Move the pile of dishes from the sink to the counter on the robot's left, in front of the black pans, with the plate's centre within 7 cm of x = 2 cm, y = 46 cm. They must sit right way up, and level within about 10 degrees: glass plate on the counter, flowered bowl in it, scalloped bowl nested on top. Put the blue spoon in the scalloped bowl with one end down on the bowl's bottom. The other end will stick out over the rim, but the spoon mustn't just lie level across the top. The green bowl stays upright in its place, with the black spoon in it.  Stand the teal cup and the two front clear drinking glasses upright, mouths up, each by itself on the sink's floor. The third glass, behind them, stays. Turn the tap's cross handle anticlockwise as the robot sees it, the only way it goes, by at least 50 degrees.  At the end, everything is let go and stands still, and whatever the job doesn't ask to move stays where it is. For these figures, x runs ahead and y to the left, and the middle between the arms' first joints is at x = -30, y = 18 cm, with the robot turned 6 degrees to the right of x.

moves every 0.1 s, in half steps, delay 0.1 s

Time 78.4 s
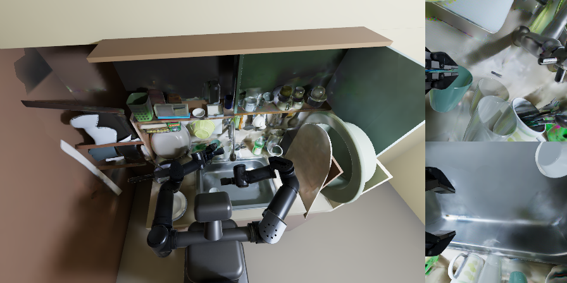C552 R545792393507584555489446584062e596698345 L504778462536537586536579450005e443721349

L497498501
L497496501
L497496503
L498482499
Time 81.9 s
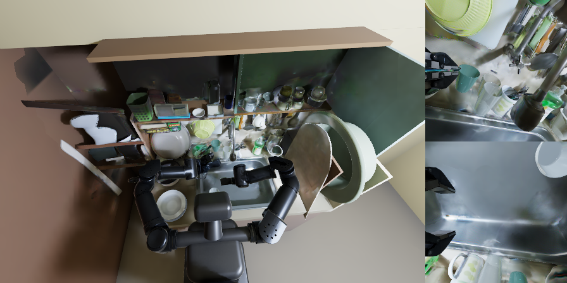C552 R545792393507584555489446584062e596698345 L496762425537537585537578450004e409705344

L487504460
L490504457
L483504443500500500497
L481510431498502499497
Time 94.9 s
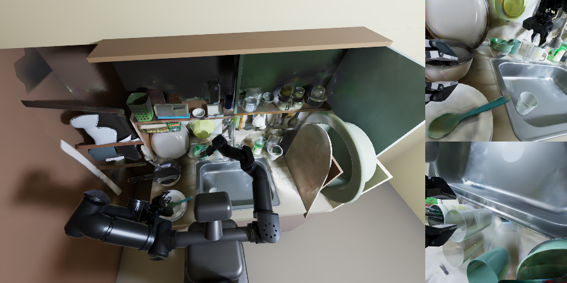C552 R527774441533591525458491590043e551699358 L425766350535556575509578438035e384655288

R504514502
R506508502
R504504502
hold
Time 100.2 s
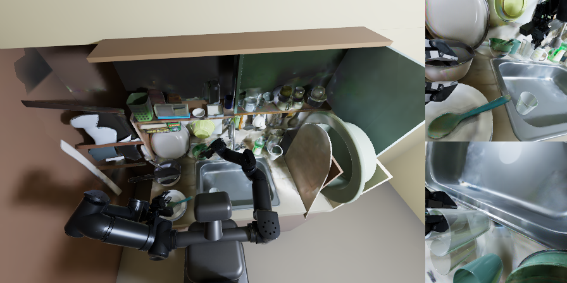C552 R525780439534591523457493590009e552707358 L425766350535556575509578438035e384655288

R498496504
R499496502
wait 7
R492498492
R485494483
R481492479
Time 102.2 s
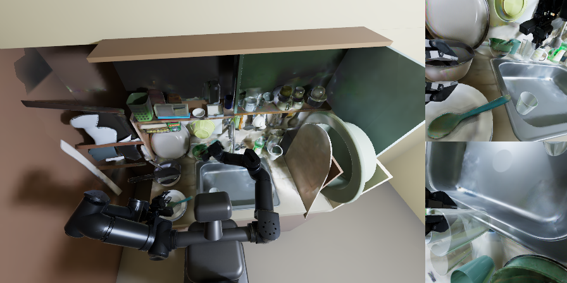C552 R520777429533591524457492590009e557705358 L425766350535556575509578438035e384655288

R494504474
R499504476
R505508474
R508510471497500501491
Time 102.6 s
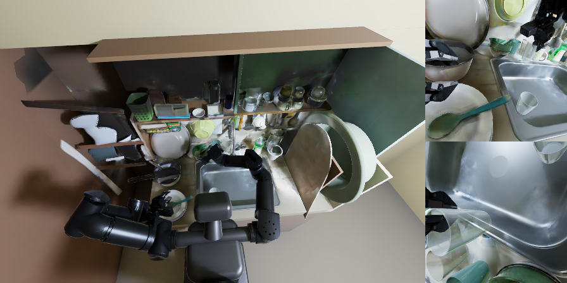C552 R519778424533591524457492590009e560705358 L425766350535556575509578438035e384655288

R506510470
R506508476
R507514479
R510520481
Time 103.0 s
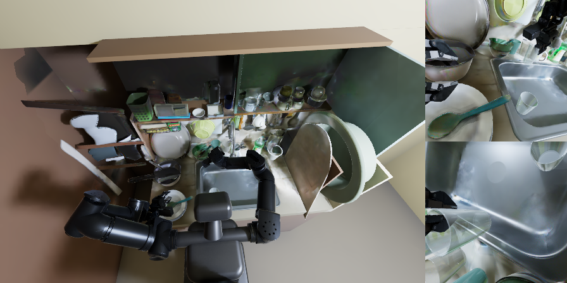C552 R520779419532592523457492590009e563705357 L425766350535556575509578438035e384655288

R511526479
R512526477
R512526477
R512526477
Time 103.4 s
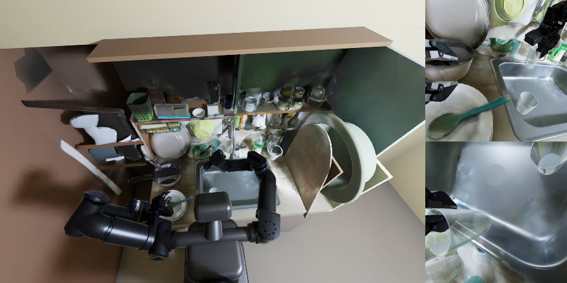C552 R522783415532592523458492590009e566706357 L425766350535556575509578438035e384655288

R512526477499498502491
R511524479
R512526481
R511528483
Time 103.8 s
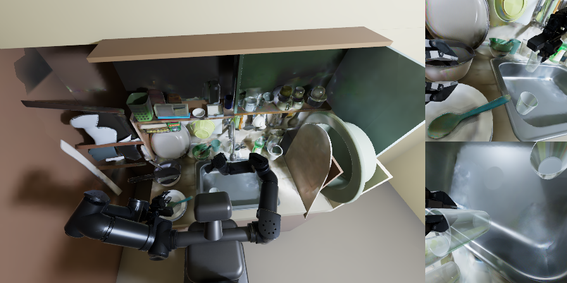C552 R524787411531592524457491590009e569708356 L425766350535556575509578438035e384655288

R513530484
R513530484
R513532484
R514532482
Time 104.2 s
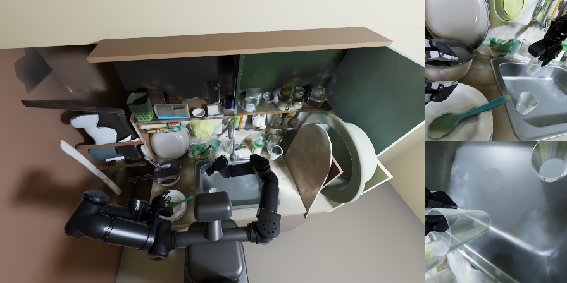C552 R527792409531592524457491590009e571711355 L425766350535556575509578438035e384655288

R514530482
R513530484
R510522487
R510524487
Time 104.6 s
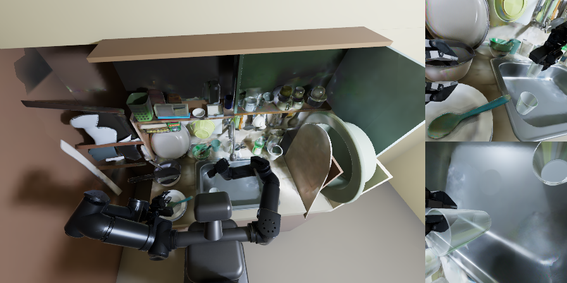C552 R529797407531592524457491590009e573713355 L425766350535556575509578438035e384655288

R509528489
R511532485
R511532483
R511530485
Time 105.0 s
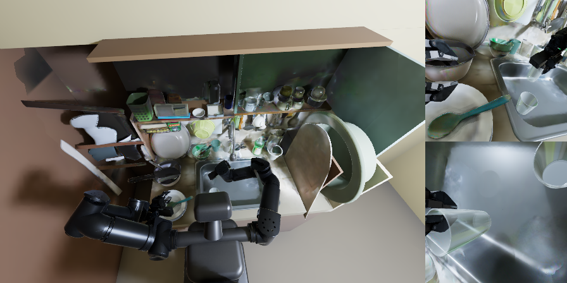C552 R531801405531592524457491590009e574716354 L425766350535556575509578438035e384655288

R511528485
R507528490
R506526492
R505524493
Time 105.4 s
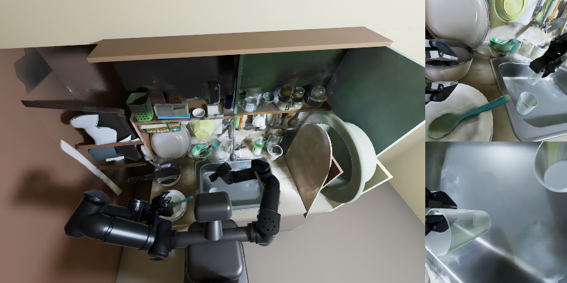C552 R532806404531592524457491590009e575718353 L425766350535556575509578438035e384655288

R502524494
R500522494
R500520494
R500518494
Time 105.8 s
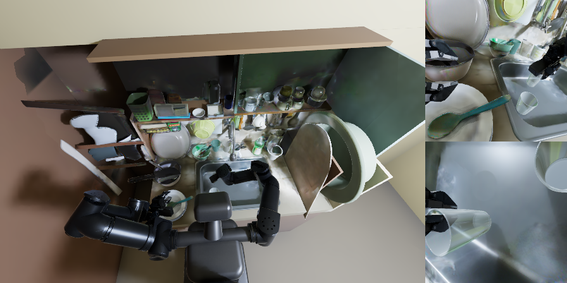C552 R533809403531592524457491590009e574720353 L425766350535556575509578438035e384655288

R500514494
R500514496
R499514497
R500514496
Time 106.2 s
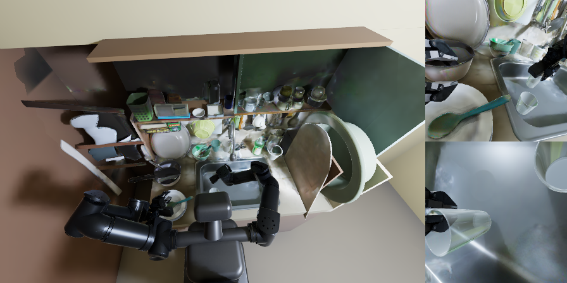C552 R533811403531592524457491590009e574722353 L425766350535556575509578438035e384655288

R498514495
R500514496
R498514495
R500514496
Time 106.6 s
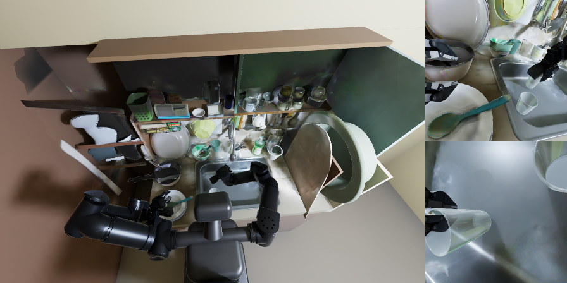C552 R533813403531592524457491590009e574723352 L425766350535556575509578438035e384655288

R497514497
R499514497
R498514495
R498514495
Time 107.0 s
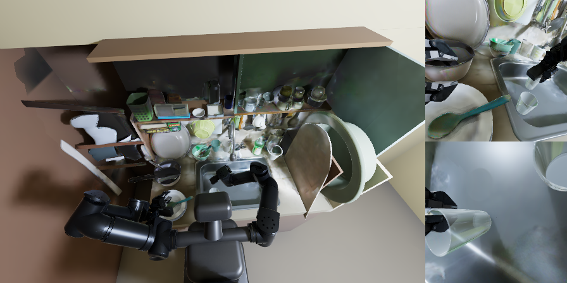C552 R533815403531592524457491590009e573724352 L425766350535556575509578438035e384655288

R497510497
R499506497
R499504497
R497504497
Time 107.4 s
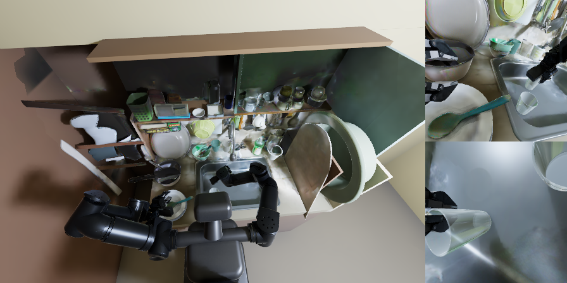C552 R533816403532592524457492590009e573725352 L425766350535556575509578438035e384655288

R499504497
R499504497
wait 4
R498500499500500500525
R498500499500500500525
R501500498500500500520
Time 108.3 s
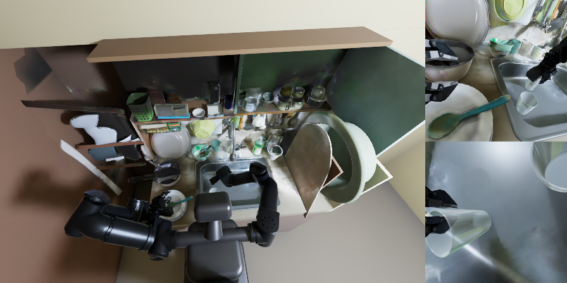C552 R533816403531592524457492590021e573725352 L425766350535556575509578438035e384655288

R503500499500500500505
hold
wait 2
R497476497
R492454494
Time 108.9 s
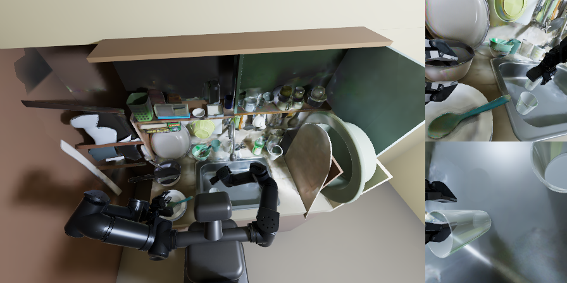C552 R533816402531592523457492590033e573724352 L425766350535556575509578438035e384655288

R481438514503502503500
R476436531507502505500
R464430561511502511509
R453430580515504515509
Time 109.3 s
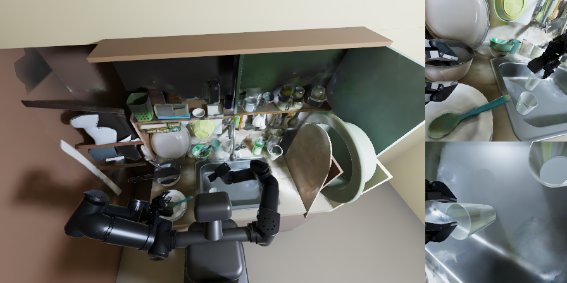C552 R529805406529592525458489590034e573719354 L425766350535556575509578438035e384655288

R450426592517506516511
R450430587515504517506
R449428589516504518509
R449428589517506516506e456472512
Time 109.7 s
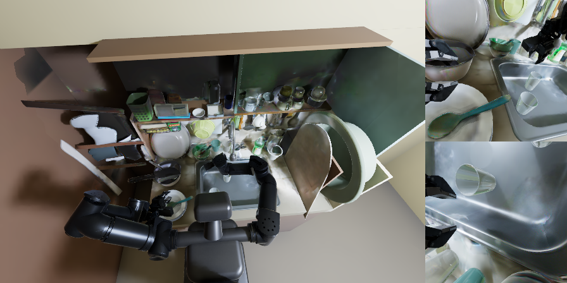C552 R520791423519592535463474589047e568715356 L425766350535556575509578438035e384655288

R449432589516504518500e452476510
R449428594520504519500
R472458566516506518500
R483488534512504514500
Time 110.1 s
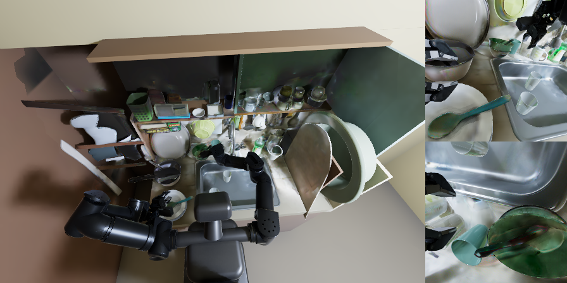C552 R510777442509588546470458586051e560712357 L425766350535556575509578438035e384655288

R494506519506502511500
R495506517504502510500
R497502516507504509500
R496504514505502509500
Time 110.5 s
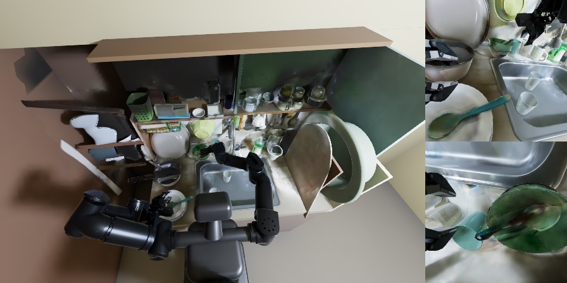C552 R509776447503585552476450583051e559714357 L425766350535556575509578438035e384655288

R497506512505502509500
R500508511505502509500
R501510509504502506500
R501508509504502506500
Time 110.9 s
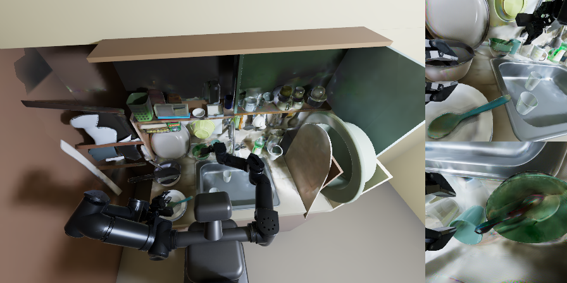C552 R508777450499583556480445581051e560716356 L425766350535556575509578438035e384655288

R499506508504502506500
R500508506504502506500
R500508506504502506500
R500508504501502507500
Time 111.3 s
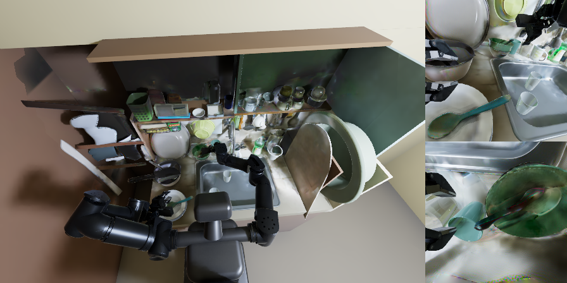C552 R508778452497580560483441579051e560718356 L425766350535556575509578438035e384655288

R501506507501502507500
R502504505
R500506504503500503500
R498506506505500504500
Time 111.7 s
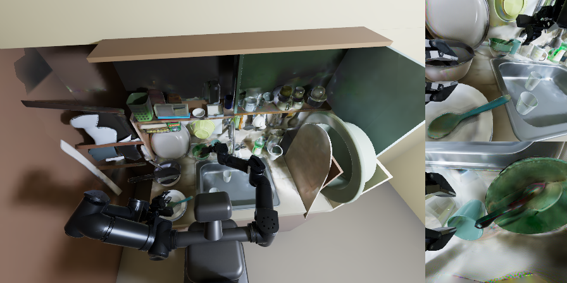C552 R508778453495579561486439578051e561720356 L425766350535556575509578438035e384655288

R500508504502500505500
R498506506502500505500
R501504509504502506500
R500506506502502505500
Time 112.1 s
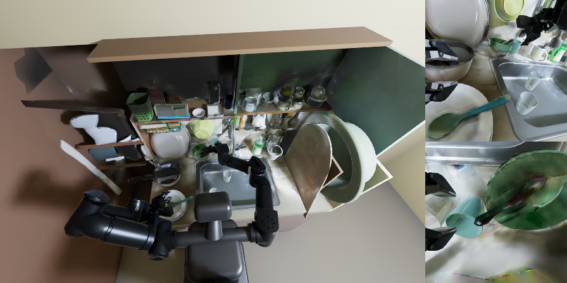C552 R508779455492576564488436576051e561721355 L425766350535556575509578438035e384655288

R500506500
R498504499
hold
hold
R496500498
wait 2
R496510505
R493520512502498501500
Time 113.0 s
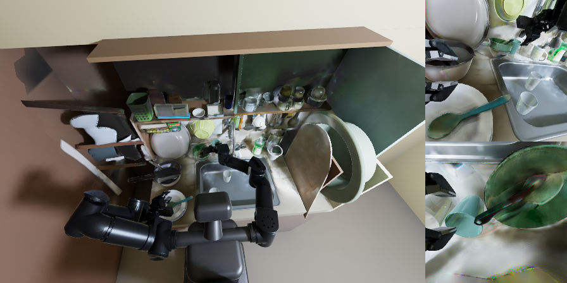C552 R508780456491576564490435575051e561722355 L425766350535556575509578438035e384655288

R497518507
R501518509
R499518517
R500514511
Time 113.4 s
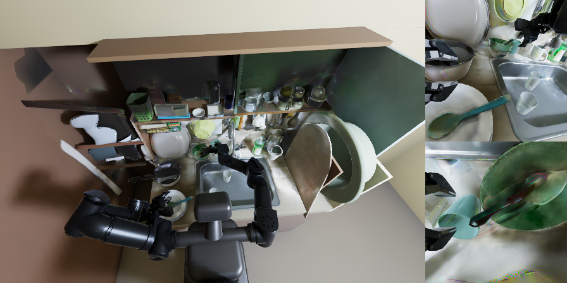C552 R507783458490575565490434575051e558724355 L425766350535556575509578438035e384655288

R500516511
R499520517
R500514511
R501514509
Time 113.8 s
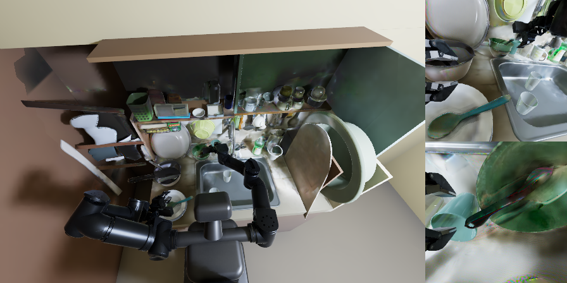C552 R507786461490575565490434575051e553725355 L425766350535556575509578438035e384655288

R498518514
R501514509500502500472
R501506503500502500472
R502502501500500500481
